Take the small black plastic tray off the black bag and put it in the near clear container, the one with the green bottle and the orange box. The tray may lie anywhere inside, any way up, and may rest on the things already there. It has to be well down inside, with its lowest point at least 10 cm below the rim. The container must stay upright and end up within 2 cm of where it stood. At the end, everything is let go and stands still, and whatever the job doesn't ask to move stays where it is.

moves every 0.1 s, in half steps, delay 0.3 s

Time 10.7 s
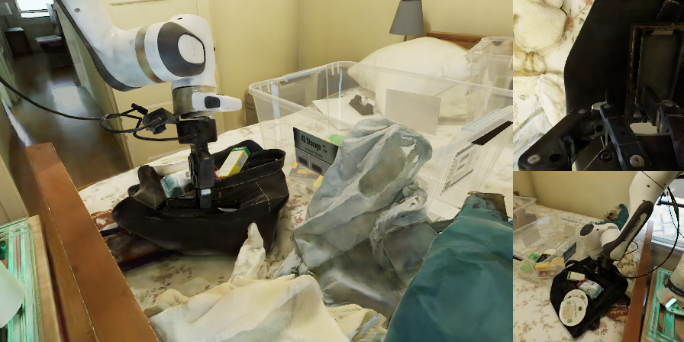C530 R471602394503591458465540585032e416454362

hold
R499500503500500500467
R499500503500500500467
R499500503500500500470
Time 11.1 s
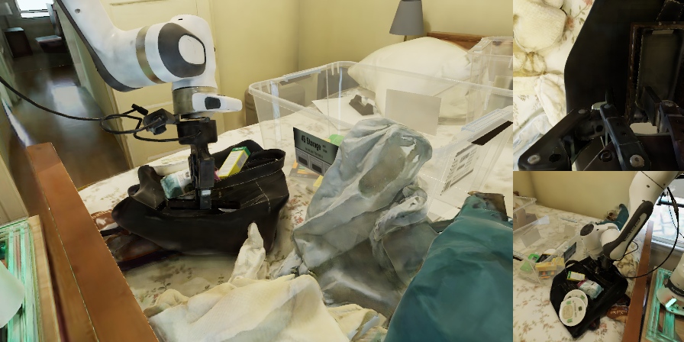C530 R471602394503591458465540585032e416454362

R501500502500500500479
R500500500498500501488
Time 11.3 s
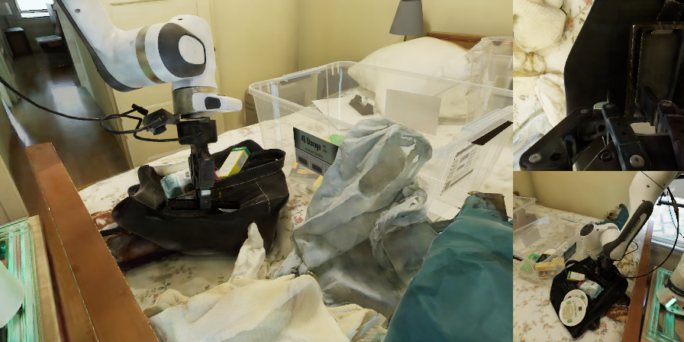C530 R471602394503591458465540585025e416454362

hold
hold
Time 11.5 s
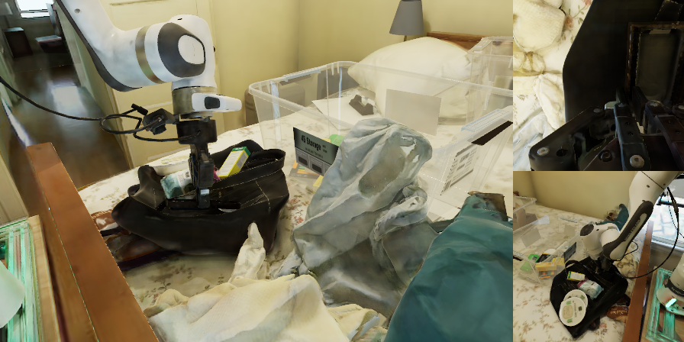C530 R471602394503591458465540585007e416454362

hold
hold
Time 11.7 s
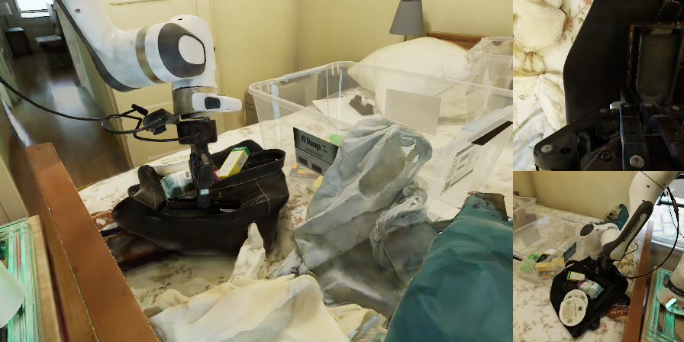C530 R471602394503591458465540585002e416454362

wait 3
R501482502
R500466504
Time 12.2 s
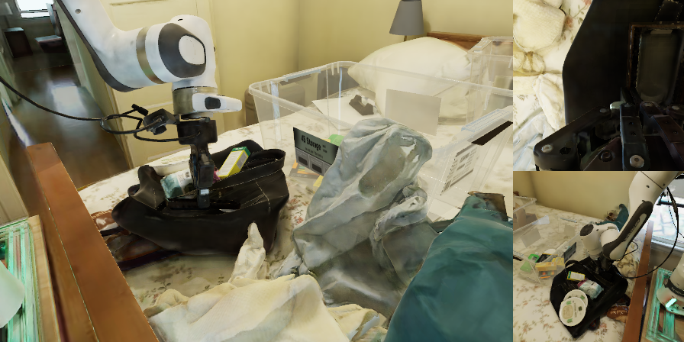C530 R471603394503591458465540585002e416454362

R504434510502500499497
R504402514
